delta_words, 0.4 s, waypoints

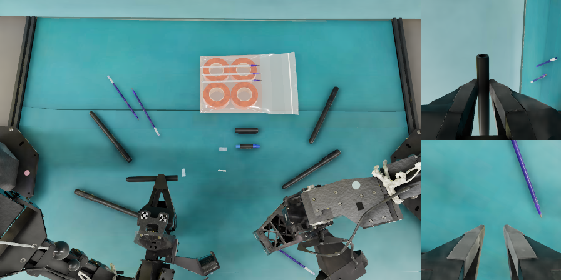R 146 751 68, -1 100 -3, -84 -2 -54, 16. L -85 697 137, 13 -1 99, -3 100 2, 8. Camera 801, 0 95 30, 100 0 0

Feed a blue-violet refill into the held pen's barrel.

R right 17 down 15 near 64 tipaway 1 ccw 24 tipright 1 open 1 L down 1 near 1 tipaway 0 close 8
